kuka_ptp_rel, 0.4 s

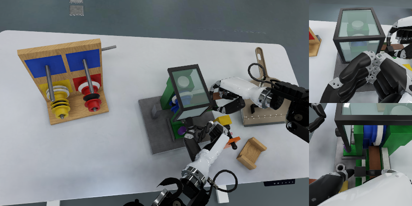R joints 42 -32 31 82 -93 18 -17, 417 -126 135, -12 63 -77, 98 20 0, 21, tips -33 101 195, -38 148 214, -44 110 161, -64 116 153, -85 122 146. L joints -21 0 -13 -94 -125 -34 2, 331 -47 169, 80 10 -59, 12 -99 0, 0, tips 41 119 192, 43 156 203, 46 120 151, 68 124 144, 89 128 137. Camera 146 195 762, 39 -19 -90, -7 -98 18

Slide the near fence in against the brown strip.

R: PTP_REL {A1 0.16, A2 0.28, A3 -0.06, A4 -0.72, A5 -0.19, A6 -0.26, A7 0.55}
R: GRIP(9.6)
